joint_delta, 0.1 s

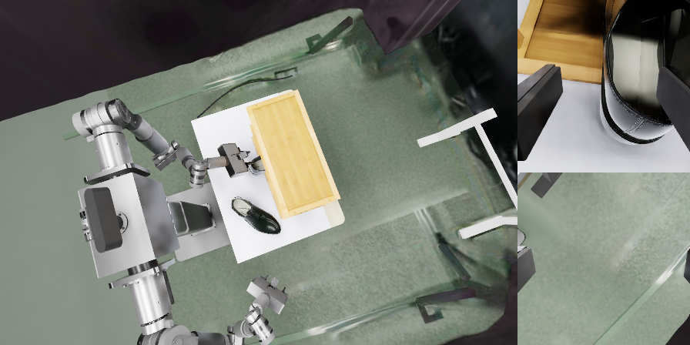R joints 128 -59 -89 -120 42 133 -22, 384 -418 151, 33 0 -94, 62 -75 22, 80. L joints -95 -103 157 -119 45 108 -51, 462 160 136, 70 4 -71, 11 -99 5, 48. Camera 403 -119 1358, 6 16 -99, 95 -33 1

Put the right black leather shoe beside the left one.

R495501503497501499501500 L500500500500500500500501
